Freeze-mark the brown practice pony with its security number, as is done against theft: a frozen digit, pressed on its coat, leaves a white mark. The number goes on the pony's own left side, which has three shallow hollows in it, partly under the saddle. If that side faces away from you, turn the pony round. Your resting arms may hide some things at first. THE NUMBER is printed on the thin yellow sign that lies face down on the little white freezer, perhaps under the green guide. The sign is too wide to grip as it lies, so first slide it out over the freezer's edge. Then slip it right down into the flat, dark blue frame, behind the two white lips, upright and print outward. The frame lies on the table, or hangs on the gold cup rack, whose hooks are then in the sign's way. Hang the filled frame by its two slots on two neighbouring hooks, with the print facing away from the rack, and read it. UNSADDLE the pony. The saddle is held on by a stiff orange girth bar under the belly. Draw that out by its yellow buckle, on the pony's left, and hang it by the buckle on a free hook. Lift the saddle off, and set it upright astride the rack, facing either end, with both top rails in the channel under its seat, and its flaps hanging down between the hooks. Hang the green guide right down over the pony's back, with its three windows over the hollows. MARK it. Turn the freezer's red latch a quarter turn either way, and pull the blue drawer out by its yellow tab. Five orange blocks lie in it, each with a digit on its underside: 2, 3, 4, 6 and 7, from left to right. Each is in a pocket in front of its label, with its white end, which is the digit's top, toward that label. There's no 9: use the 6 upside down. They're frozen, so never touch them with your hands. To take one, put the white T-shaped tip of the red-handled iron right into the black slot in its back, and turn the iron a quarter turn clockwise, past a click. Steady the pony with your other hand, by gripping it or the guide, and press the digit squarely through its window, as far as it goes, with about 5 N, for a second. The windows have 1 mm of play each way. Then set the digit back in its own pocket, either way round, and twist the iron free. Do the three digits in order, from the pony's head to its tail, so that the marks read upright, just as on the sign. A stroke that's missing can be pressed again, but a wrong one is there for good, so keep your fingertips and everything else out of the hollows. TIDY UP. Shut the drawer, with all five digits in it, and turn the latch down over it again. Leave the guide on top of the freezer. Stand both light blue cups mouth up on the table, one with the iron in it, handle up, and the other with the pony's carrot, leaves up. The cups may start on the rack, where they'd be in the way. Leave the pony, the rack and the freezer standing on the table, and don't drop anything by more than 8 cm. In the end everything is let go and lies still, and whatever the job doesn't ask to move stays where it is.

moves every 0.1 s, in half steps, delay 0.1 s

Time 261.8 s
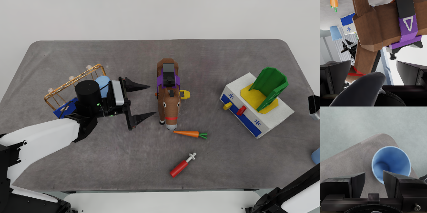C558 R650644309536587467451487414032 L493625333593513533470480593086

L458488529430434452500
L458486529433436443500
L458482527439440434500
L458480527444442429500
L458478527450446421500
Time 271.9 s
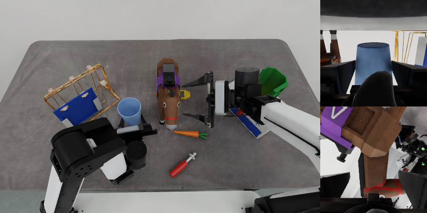C558 R517622332403522514500554416086 L474658336483511598401500483067

L500510498499498506490
L500518498499496508490
L498518500498494510490
L498508500499496506490
L498508500
L500512500
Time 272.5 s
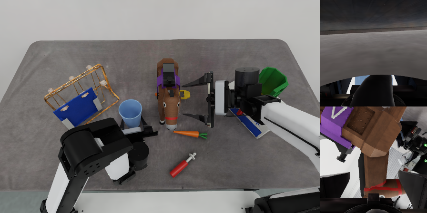C558 R517622332403522514500554416086 L474661335480511597402495480067

L500516500
L502514502
L500508502
hold
hold
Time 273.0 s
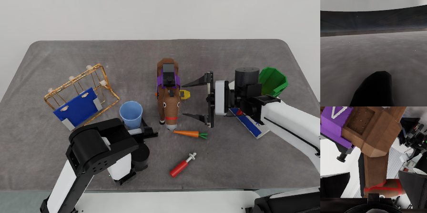C558 R517622332403522514500554416086 L474664335480511597402495480067

hold
L500502500500500500523
L500502500500500500523
L500502500500500500519
hold
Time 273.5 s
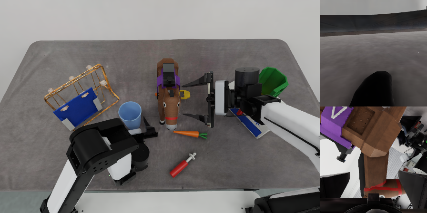C558 R517622332403522514500554416086 L474664335480511597402495480087

hold
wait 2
R483504503 L505498472
R469508504 L509494451
R468508506 L509492451
R474506509 L505494460
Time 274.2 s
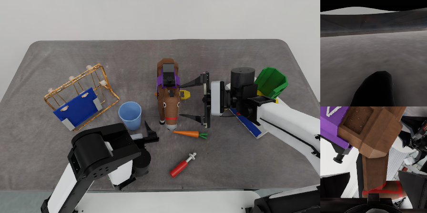C558 R513622332403521512501553415086 L476664330481511598402494481088

R476506508 L505496464
R476506508 L504496468
R480504507 L503496474
R489502506 L499498484
R489502506 L500498492
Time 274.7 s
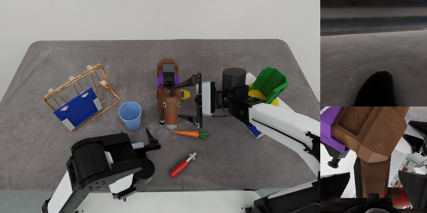C558 R508624332403521513501553415086 L477663323480511597402494481088

R486504508
R484504507
R484502507
R482500509
R488498508
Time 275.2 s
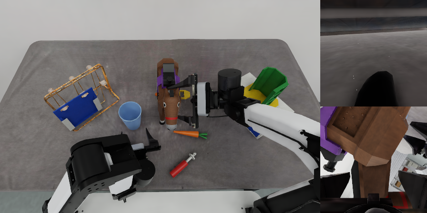C558 R505625333403522512501553415086 L477663322480511597402495480088

R495496507
R499496508
R499496508502502500460
R499496506502502500460
R499496506502502500460
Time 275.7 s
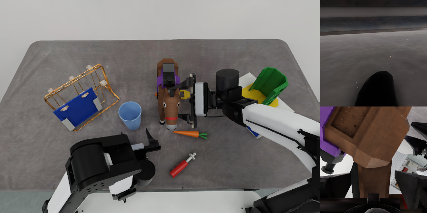C558 R505625334403521514500554416062 L477662322480511597402495480088

R498500500498500500460
R498500500498500500460
R498500500498500500460
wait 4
R500486500 L496486491489514514495
R500472500 L491472484479526527495
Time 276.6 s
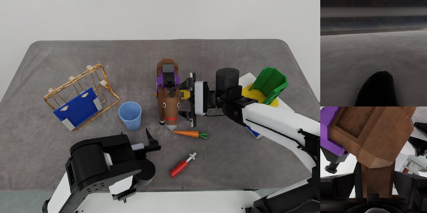C558 R504624334403522514500553415062 L476662322480511597402493481087

R498464500500504500490 L477474479469534535489
R495458503504508501490 L463488479464536540491
R478464518507528503490 L441502479461530533488
R465470532509546504490 L430510481462524528492
R461472548513558505490 L416514482463514515488
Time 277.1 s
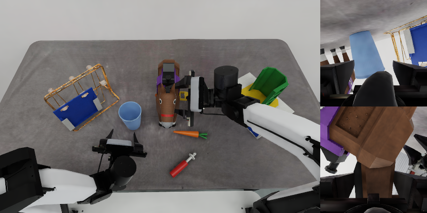C558 R501621334406525522493548413062 L466655318497531595404472506071

R466472561513564505490 L410512483464506508491
R474472572516570503490 L397500483469494494487
R478472575516570503490 L390492481472486487491
R481470578513570505490 L386474477484480477487
R485466581513570505490 L391456473495476471491
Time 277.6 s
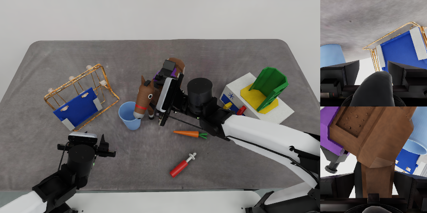C558 R490622344426527562456550425062 L438651314492550586402480503049

R491464582513572505490 L411446475507478471489
R495464582513572505490 L429444477515482474493
R499464581513570505490 L456454486517492483493
R501462580513570505490 L475462493516498489500
R508460579513570505490 L494474499511502496500
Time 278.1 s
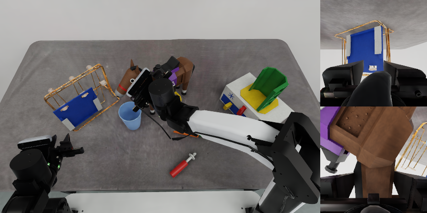C558 R484623358460527587429551451062 L420642310485545588401498485036

R512458578512570502490 L502482500506504499500
R515458574512566502490 L506486503504504501500
R518458568512564500490 L504486503
R521464551512552500490 L504486503506504501500
R526470535513542498490 L504486503
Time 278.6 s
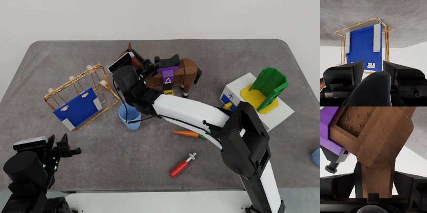C558 R483623375504526596415551490062 L420640309486543589401499485035

R525480519511528498490 L504490503
R521488510511518498490 L502492502
R519496506509512498490 L502494502
R517506505509510498490 L500496502
R517504505506508499490
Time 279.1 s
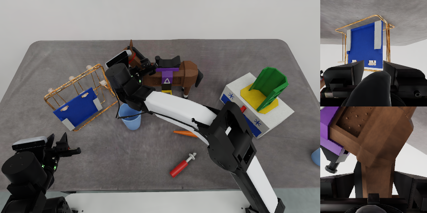C558 R484624376512523596415552498062 L420639310488541590401499487035

R517500507504508499490
R519500510504508501490
R519500510504508501490
R519500510504508501490
R519500510504508501490
R517500507502508500490
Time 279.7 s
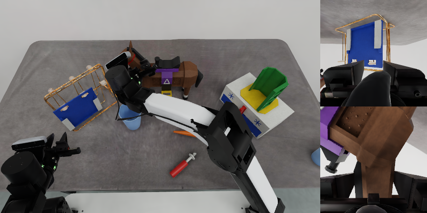C558 R484624376513522597415552500062 L420639310488541590401499487035

R511500504
R506502501
hold
hold
R502502500500500500525
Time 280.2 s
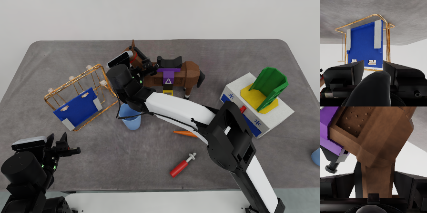C558 R486624377515522596415552502062 L420639310488541590401499487035

R502500498500500500525
R500500498500500498521
R491498496500496498505
R487498495500494498500
R488498498
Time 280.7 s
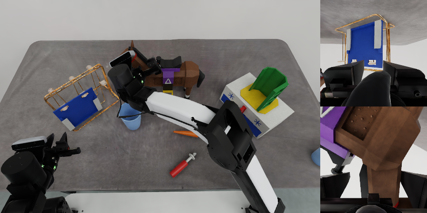C558 R487624377518521596415552505086 L420639310488541590401499487035

R492500499
R492494468
R488488435
R511474419492494509500
R539468420485490517500
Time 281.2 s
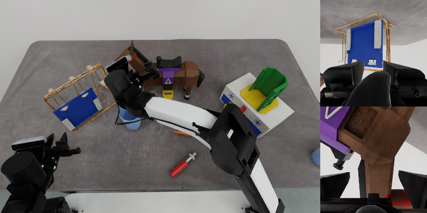C558 R485623370515522596415553501086 L420639310488541590401499487035

R590464442475488536491
R620468455468488549491
R635468466470492562489
R633470466473496566493
R627472463481500570490
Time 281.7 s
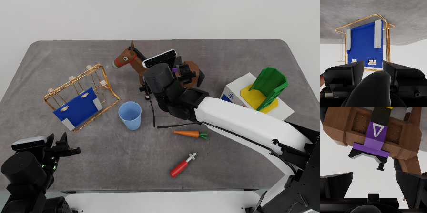C558 R514614357494543590402516486073 L420639310488541590401499487035

R627470461484504572493
R627466461490508577490
R626462458495508579493
R626460456501510580490
R624456456508512579493
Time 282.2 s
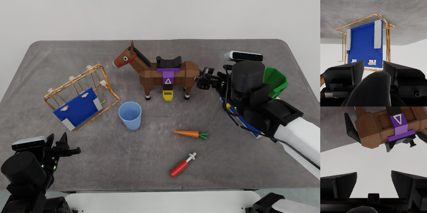C558 R544608348478541588407463494059 L420639310488541590401499487035

R625456454514512578490
R623456454519512575493
R625460454521508571490
R625464454524506568493
R621488460515494564490
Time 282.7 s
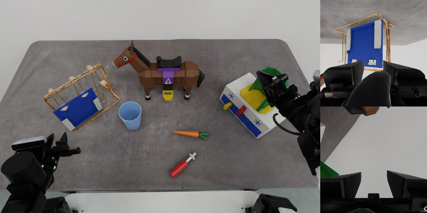C558 R581602337474512596448415497043 L420639310488541590401499487035

R618506467509484561494
R591548480496470556491
R565574490488462551494
R529572497487462538494
R506560499489468526500
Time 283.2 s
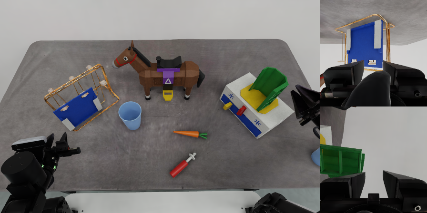C558 R602616334456502590493400499031 L420639310488541590401499487035

R494526497496482509500
R496504497500492502500
R498492498
R500494498
R500494498
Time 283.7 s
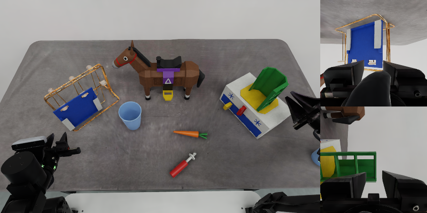C558 R601620334448502585499400501029 L420639310488541590401499487035

R500494500
R500494500
hold
hold
hold
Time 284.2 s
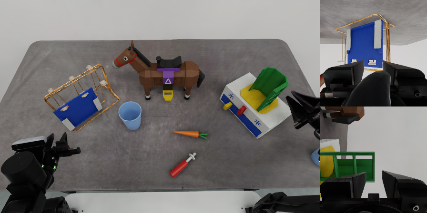C558 R601620334448501585498400500029 L420639310488541590401499487035

hold
R492500513
R485500524
R484502530
R492502523
R494500519
R495500515
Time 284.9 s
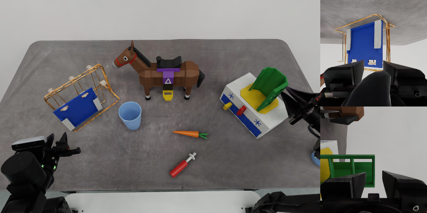C558 R598619339447501585498400500029 L420639310488541590401499487035

R493500515
R493502515
R493502517
R495502515
R498500510
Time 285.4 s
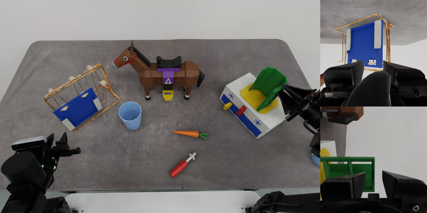C558 R596619341447501585498400500029 L420639310488541590401499487035

R501502504
R502502502500502500471
R502502502500502500471
R502502502500502500484
hold
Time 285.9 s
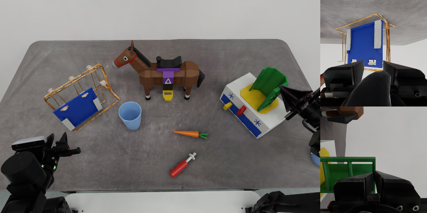C558 R596620342447501585498400500005 L420639310488541590401499487035

hold
hold
hold
hold
hold
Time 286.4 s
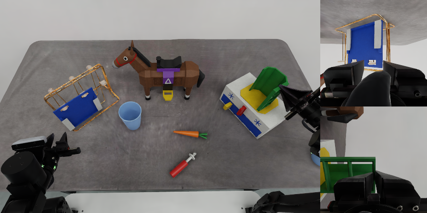C558 R596620342448501585497400500005 L420639310488541590401499487035

hold
R500472500
R500446498
R470446488506498491496
R441464479509496485496
R405500466513492474496
R388524459516490466496
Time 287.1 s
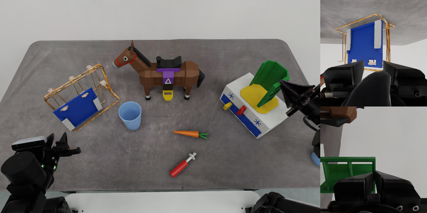C558 R586611339447501585489401494005 L420639310488541590401499487035

R378538455520486461496
R380540455524484458496
R384544456527480454496
R386546454529478455496
R387548452529474455496
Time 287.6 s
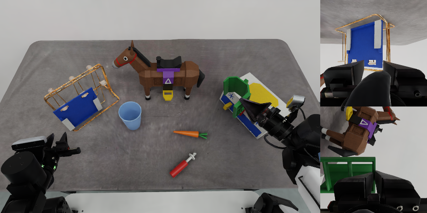C558 R557621328435507576461412475005 L420639310488541590401499487035

R388550448531470455496
R390552447533468453496
R393552443533468453496
R397554442535466452496
R400558438535466452496
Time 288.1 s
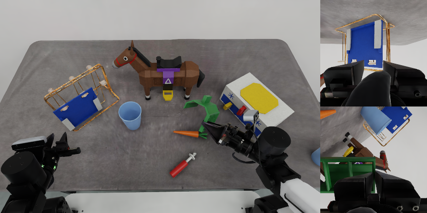C558 R529634315421518558445438444005 L420639310488541590401499487035

R402560435537466454496
R405556433541464457496
R409556434543466457496
R409556432542466459496
R416550436539470467496
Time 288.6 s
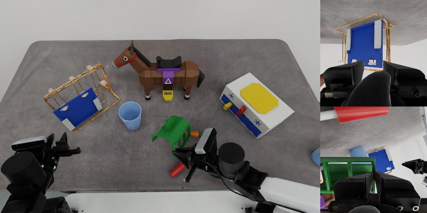C558 R506652297416538539450477416005 L420639310488541590401499487035

R422542441538472472496
R437532454530480483496
R449522466523486488496
R470504486513494496496
R484492499506498503496
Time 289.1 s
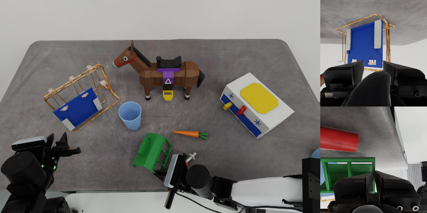C558 R493662285418547533464502407005 L420639310488541590401499487035

R493488503
R493488503
R494490501
R494492501
R496492501
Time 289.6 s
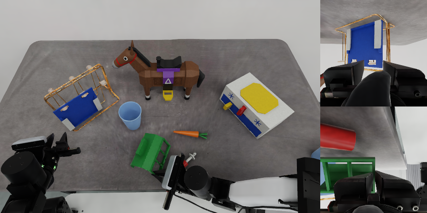C558 R493661286418546533464503407005 L420639310488541590401499487035

R496494501
hold
hold
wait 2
R500510500
R500518500
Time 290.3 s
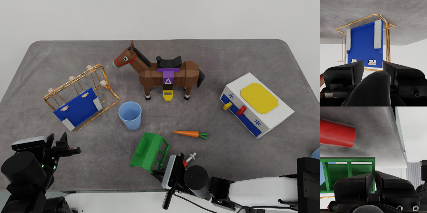C558 R492660286417545534464502407005 L420639310488541590401499487035

R502520498498498502496
R502514498
R503512496
R503516496
R505520495
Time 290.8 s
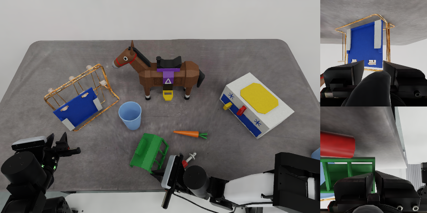C558 R492663286417544533464501407005 L420639310488541590401499487035

R505520495
R503512496
R503506496
R503504496
R505504497
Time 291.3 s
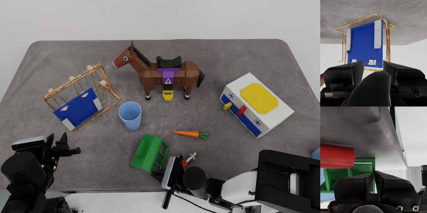C558 R492666286416544533464501407005 L420639310488541590401499487035

R505506497
R505506495
R505504497
R503504496
R502504498
R502504498
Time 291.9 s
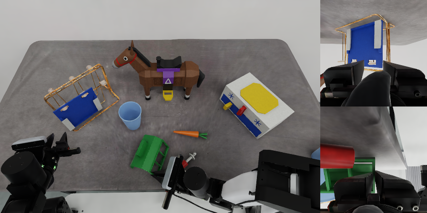C558 R492666286416544533464501407005 L420639310488541590401499487035

R502504498
R500504498
hold
R500502498500500500524
R500502498500500500524
R500500500500500500518
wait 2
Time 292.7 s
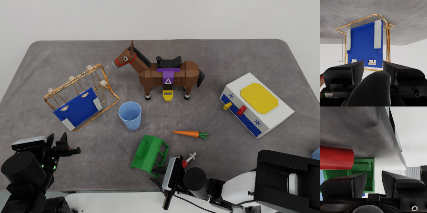C558 R492666286416544532464501407028 L420639310488541590401499487035

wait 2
R528488493
R554474486498502498500
R571474521491520494500
R578484561482540488500
R589496590473556483508
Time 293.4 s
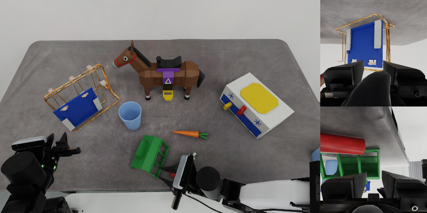C558 R501660288419544538457499410028 L420639310488541590401499487035

R593498601469564480508
R601492600469568482509
R607486593470568484505
R615480583470568484507
R618474577470568486505
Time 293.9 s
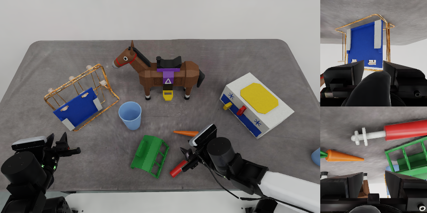C558 R525657311451563560418489444040 L420639310488541590401499487035

R621468570468570486507
R622464564468570488505
R623462560470570488507
R623462558469570490505
R623464560471568493507
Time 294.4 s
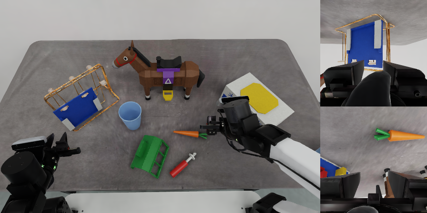C558 R554649328492581558400490500050 L420639310488541590401499487035

R623466560475568493500
R623472562478566496506
R622476566480564496500
R620486567484562497507
R622494566486562497505
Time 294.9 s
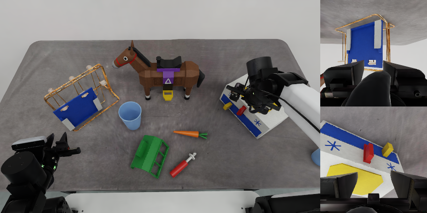C558 R586642345522590536417498556061 L420639310488541590401499487035

R619502559490558498507
R614506552494554497500
R595508538496542497505
R576508530498534498500
R542504514498520498500
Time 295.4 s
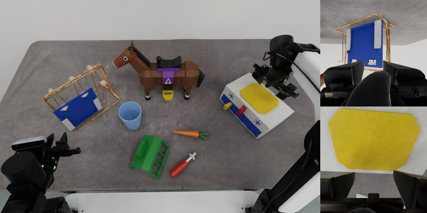C558 R610644357533592522444501583069 L420639310488541590401499487035

R518500503499508496500
R504496499
R504496501
R504496501
R504496501
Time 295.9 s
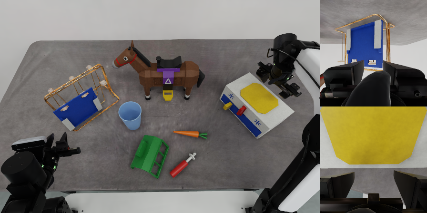C558 R611645357534592520447501585069 L420639310488541590401499487035

R504496501
R502500498
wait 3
R500508500
R500514502498498502500
R500514502
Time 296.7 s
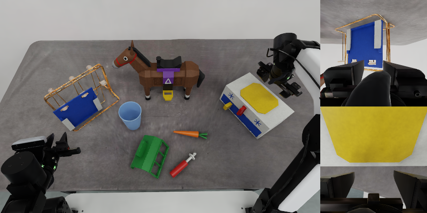C558 R612645357536591520448502585069 L420639310488541590401499487035

R500514502
R500514502
R500516502
R500516502
R500514502
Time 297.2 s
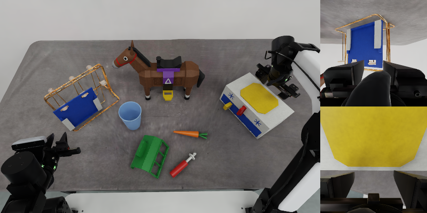C558 R612648357536591519447503585069 L420639310488541590401499487035

R498514502
R498510502
R498508502
R500500500500500500500
hold
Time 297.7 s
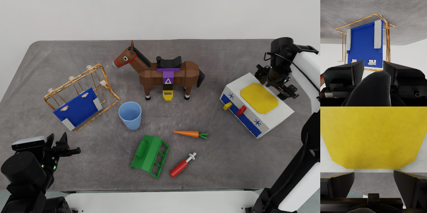C558 R612649358536591520447502585069 L420639310488541590401499487035

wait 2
R491502492500504500500
R481502482500508500500
R474502475500516502500
R475502473500522502500
R485508481500516502500
R485510481500514502500
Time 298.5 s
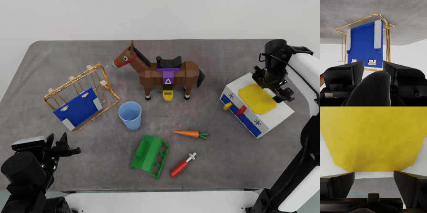C558 R608649354539591517456502590069 L420639310488541590401499487035

R485508481500516502500
R481508480497516504500
R485508485497512504500
R485508485497510506500
R483508485497510506500
